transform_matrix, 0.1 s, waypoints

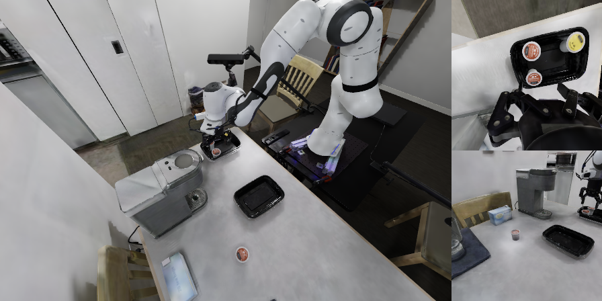R 492 -323 95, -2 -2 -100, -95 30 1, 88. Camera 822 175 746, -40 -52 -75, -79 61 0
matrix: -0.304 -0.953 -0.017 0.492 -0.952 0.304 -0.021 -0.323 0.026 0.010 -1.000 0.095; gripper: 0.088

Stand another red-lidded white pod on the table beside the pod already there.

matrix: -0.263 -0.965 -0.003 0.502 -0.965 0.263 0.000 -0.327 0.001 0.003 -1.000 0.063
